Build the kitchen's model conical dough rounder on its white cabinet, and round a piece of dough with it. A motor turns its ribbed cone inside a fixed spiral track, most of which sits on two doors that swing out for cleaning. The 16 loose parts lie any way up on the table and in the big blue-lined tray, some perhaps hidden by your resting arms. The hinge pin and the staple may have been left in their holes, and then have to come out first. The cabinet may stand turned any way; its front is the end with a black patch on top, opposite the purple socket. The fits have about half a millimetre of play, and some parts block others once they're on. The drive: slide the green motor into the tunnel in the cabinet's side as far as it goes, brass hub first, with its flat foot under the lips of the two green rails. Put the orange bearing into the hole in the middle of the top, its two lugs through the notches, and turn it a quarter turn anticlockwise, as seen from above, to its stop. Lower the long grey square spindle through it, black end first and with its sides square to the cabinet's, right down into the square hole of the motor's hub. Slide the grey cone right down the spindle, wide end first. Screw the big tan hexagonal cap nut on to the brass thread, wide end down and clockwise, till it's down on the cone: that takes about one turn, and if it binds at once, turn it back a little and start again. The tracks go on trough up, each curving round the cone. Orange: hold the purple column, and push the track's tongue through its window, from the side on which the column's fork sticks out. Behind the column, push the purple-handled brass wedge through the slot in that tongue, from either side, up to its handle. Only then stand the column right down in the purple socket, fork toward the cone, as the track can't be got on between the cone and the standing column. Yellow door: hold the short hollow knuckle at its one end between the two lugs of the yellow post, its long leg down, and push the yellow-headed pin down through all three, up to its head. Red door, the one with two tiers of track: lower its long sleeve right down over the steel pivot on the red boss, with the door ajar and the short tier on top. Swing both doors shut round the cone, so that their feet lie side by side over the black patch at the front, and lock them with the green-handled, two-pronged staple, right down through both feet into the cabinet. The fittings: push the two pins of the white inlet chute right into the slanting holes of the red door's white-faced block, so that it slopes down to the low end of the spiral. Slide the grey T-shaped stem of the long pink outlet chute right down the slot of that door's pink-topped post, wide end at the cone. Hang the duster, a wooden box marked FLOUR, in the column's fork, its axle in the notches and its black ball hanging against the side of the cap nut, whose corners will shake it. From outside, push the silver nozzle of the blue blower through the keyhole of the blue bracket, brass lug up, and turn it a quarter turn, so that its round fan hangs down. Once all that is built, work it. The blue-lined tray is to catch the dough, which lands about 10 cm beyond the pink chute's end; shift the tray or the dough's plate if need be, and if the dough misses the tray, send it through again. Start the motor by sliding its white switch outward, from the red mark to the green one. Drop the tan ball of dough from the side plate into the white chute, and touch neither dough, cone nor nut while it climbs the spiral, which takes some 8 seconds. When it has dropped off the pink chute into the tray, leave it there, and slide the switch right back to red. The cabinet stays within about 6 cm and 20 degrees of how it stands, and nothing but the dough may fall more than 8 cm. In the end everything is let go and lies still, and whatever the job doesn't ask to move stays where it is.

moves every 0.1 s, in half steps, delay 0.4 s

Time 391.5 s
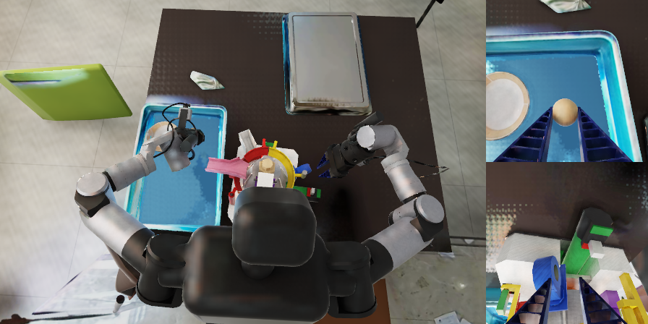C570 R566800346461592492513497401033e614729291 L448799388509576564599499487030e399722301

R496506476501508494500 L563470485502528496500
R496506482502506496500 L561468488502530496500
R497504488502506498500 L561468488502530498500
R499504490500504498500 L559470488504530498500
R499504492500504498500 L563472487504532496500
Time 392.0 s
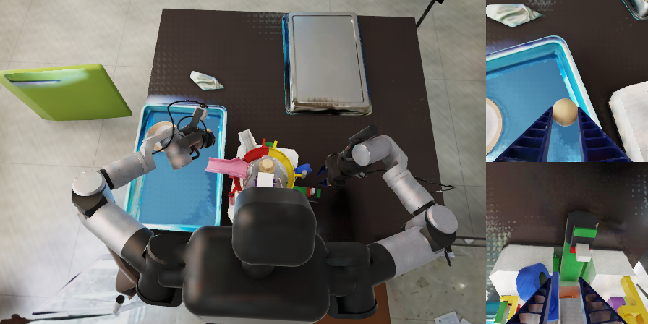C570 R566802339468595498500498400033e620726283 L464792384528576559592498460030e399718302

R499504492502504498500 L559474488504530498500
R499504492 L561476490504530498500
R497504492500502498500 L561478488504530498500
R500502496 L536486496504516498500e511512509
R498502496500502498500 L530490497504514498500e511514507
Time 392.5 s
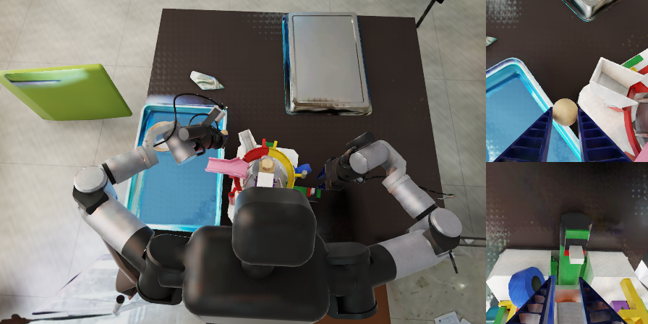C570 R566803337471596501495499400033e621725281 L480785379546574549576496435030e401716304

R500504496 L531494493502518500500
R497504494502502500500 L532492495502514500500
R499504494502504498500 L524492500504510500500
R499504492 L522494498502510498500
R500502496 L512496501502506498500
